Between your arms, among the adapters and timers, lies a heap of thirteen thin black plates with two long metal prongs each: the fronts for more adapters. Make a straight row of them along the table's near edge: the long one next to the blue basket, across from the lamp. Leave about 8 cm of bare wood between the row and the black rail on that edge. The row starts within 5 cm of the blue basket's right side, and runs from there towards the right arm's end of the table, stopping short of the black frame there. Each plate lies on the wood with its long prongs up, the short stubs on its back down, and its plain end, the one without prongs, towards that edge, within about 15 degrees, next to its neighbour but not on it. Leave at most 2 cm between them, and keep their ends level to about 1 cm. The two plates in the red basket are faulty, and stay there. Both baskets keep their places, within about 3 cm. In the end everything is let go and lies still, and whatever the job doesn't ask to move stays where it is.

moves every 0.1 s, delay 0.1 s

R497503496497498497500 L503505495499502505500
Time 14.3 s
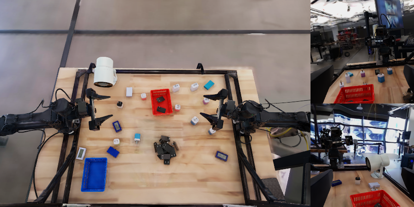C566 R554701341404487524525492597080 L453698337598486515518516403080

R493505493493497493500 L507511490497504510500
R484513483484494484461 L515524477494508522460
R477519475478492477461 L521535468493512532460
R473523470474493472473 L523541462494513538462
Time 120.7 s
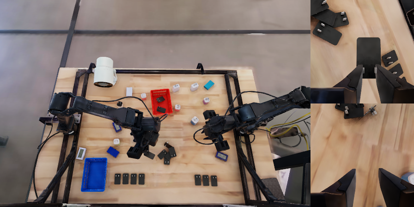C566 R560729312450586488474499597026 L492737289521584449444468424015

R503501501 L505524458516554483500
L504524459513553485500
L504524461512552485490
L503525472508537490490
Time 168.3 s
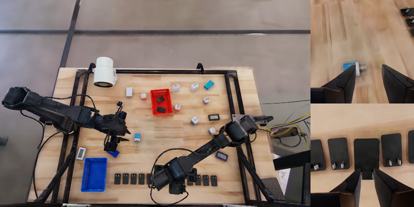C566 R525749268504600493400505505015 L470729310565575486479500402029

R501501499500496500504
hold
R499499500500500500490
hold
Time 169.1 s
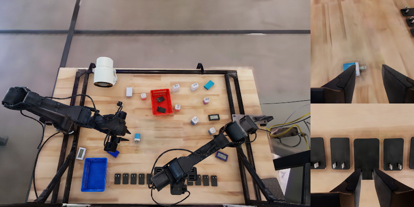C566 R525749267505600493400505501015 L470729310565575486479500402029

R500500500500500500504
hold
R500500500500500501490
hold
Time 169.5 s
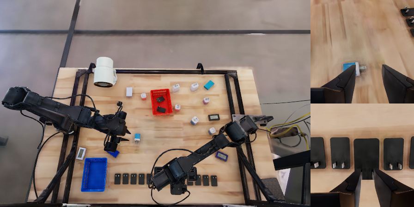C566 R525749267504600493400504501015 L470729310565575486479500402029

R500501501500500500504
hold
R500500499500500500490
hold
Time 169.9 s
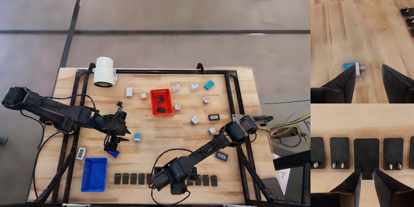C566 R525749267504600493400504501015 L470729310565575486479500402029

R500500501500500500504
R500505500
R500510500500500500490
R500516500
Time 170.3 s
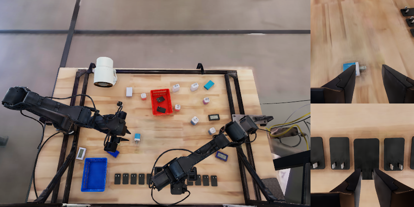C566 R525751267504600493400504501015 L470729310565575486479500402029

R500521500500500501504
R500516500
R500509501500500500490
R499502501500500500514
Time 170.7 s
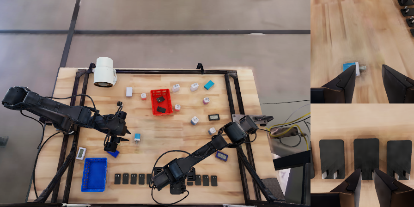C566 R524757267503600493400503501015 L470729310565575486479500402029

R500501500501500500509
R500500500500500500506
hold
hold
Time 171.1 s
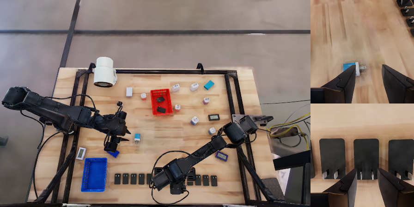C566 R525757268503600493400503501023 L470729310565575486479500402029

hold
R500494500
R500489500
R501477501500501501500
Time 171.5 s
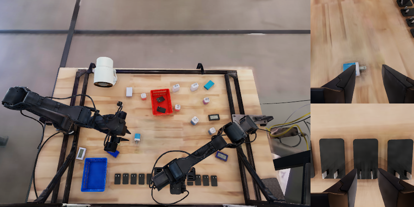C566 R524755268503600493400503501023 L470729310565575486479500402029

R502468503500502501500
R512468515498513504507
R522475527496523507507
R531483537494531509505
